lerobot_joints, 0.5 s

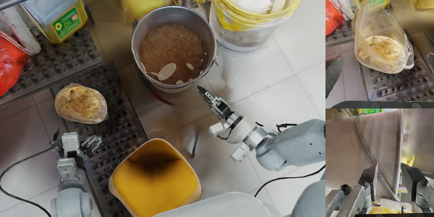R joints -16 43 -99 80 -5 -23 72, 445 -184 217, 87 48 -5, 0 11 99, 33. L joints 91 -76 -29 -116 -9 29 2, 433 214 245, 83 -11 -55, -14 -99 -1, 101. Camera 107 37 1437, 25 -7 -97, -28 -96 0
{"right_j1.pos": -16.1, "right_j2.pos": 43.2, "right_j3.pos": -99.2, "right_j4.pos": 79.7, "right_j5.pos": -4.6, "right_j6.pos": -23.3, "right_j7.pos": 71.8, "right_grip.pos": 32, "left_j1.pos": 91.1, "left_j2.pos": -76.2, "left_j3.pos": -29.2, "left_j4.pos": -115.8, "left_j5.pos": -9.5, "left_j6.pos": 29.3, "left_j7.pos": 1.9, "left_grip.pos": 100}

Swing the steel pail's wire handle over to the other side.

{"right_j1.pos": -19.4, "right_j2.pos": 46.1, "right_j3.pos": -96.8, "right_j4.pos": 72.4, "right_j5.pos": -12.7, "right_j6.pos": -36.2, "right_j7.pos": 69.6, "right_grip.pos": 33, "left_j1.pos": 91.1, "left_j2.pos": -76.2, "left_j3.pos": -29.2, "left_j4.pos": -115.8, "left_j5.pos": -9.5, "left_j6.pos": 29.3, "left_j7.pos": 1.9, "left_grip.pos": 100}
